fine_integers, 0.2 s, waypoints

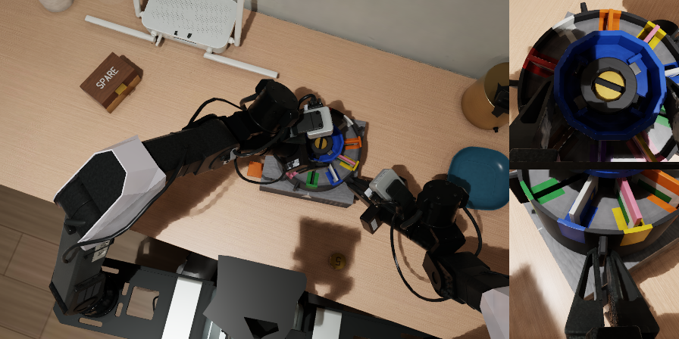R 295 -127 97, 45 75 -49, 86 -52 -1, 6. L 350 -44 134, 28 -71 -64, -93 -38 1, 79. Camera 99 21 929, 22 5 -98, 21 -98 0
29511,-12673,9673,-20517,-11500,-11863,641,34952,-4450,13362,20624,-13826,9506,7923

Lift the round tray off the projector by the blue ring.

29680,-12787,9712,-20587,-11580,-11861,2844,35057,-4418,13271,20598,-13852,9504,3802
